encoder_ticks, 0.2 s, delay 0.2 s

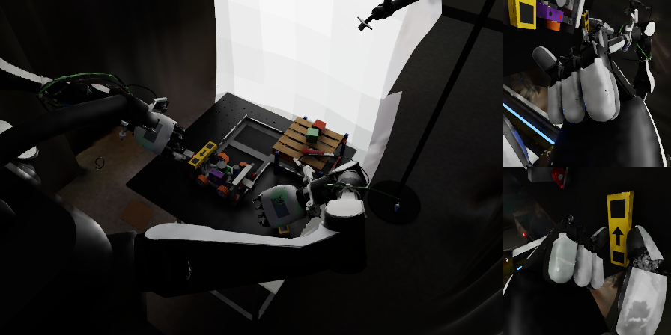R joints -34 -62 87 -111 93 -50, 349 -196 33, 0 0 -100, 68 -73 0, 24, tips 37 95 69, 38 46 74, 23 74 6, 39 72 -7, 54 70 -19. L joints 37 -36 44 73 -49 42, 324 117 113, -10 -17 -98, -2 -98 18, 32, tips 35 -103 74, 36 -45 77, 19 -74 13, 34 -73 -1, 49 -73 -14. Camera -164 -429 899, 55 34 -77, 53 -85 0
1667,1347,3040,790,3104,1474,24,37,95,69,38,46,74,23,74,6,39,72,-7,54,70,-19,2466,1640,2548,2875,1487,2527,32,35,-103,74,36,-45,77,19,-74,13,34,-73,-1,49,-73,-14

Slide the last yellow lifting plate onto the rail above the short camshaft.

1668,1354,3032,797,3105,1477,0,37,95,69,38,46,74,23,74,6,39,72,-7,54,70,-19,2466,1640,2548,2875,1487,2527,37,35,-102,74,36,-46,77,19,-74,13,34,-73,-1,48,-73,-14
